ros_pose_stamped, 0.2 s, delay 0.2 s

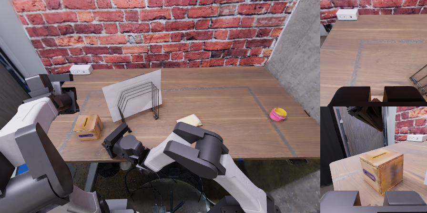R 276 300 38, 52 85 -7, 84 -52 -12, 7. L 382 408 162, 81 6 -58, 5 -100 -3, 0. Camera -73 53 630, 70 -1 -72, -2 -100 -1
right_pose: {position: {x: 0.2758, y: 0.3002, z: 0.0376}, orientation: {x: -0.658, y: -0.317, z: -0.573, w: 0.371}}
right_gripper: {position: 0.0071}
left_pose: {position: {x: 0.3824, y: 0.4085, z: 0.1618}, orientation: {x: -0.889, y: -0.016, z: -0.456, w: 0.027}}
left_gripper: {position: 0.0000}

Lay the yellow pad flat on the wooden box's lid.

right_pose: {position: {x: 0.2955, y: 0.2407, z: 0.0410}, orientation: {x: -0.696, y: -0.326, z: -0.558, w: 0.314}}
right_gripper: {position: 0.0106}
left_pose: {position: {x: 0.3717, y: 0.4051, z: 0.1562}, orientation: {x: -0.897, y: -0.022, z: -0.440, w: 0.029}}
